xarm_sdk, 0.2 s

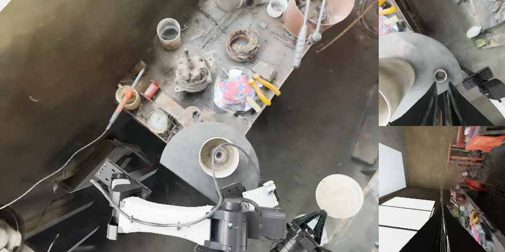R 309 -270 315, 99 -13 8, 7 -10 -99, 3. L 221 -84 271, 21 -14 -97, -51 -86 2, 22. Camera 240 96 982, 8 6 -99, 59 -81 0
right.set_servo_cartesian([309.4, -270.4, 314.9, -85.2, -4.9, -97.7])
right.set_gripper_position(26)
left.set_servo_cartesian([221.2, -83.8, 271.4, 179.0, -14.9, -30.1])
left.set_gripper_position(191)

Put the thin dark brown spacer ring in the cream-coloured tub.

right.set_servo_cartesian([309.7, -270.4, 314.7, -85.2, -4.9, -97.7])
right.set_gripper_position(0)
left.set_servo_cartesian([216.6, -87.5, 268.1, 179.4, -13.8, -30.8])
left.set_gripper_position(194)
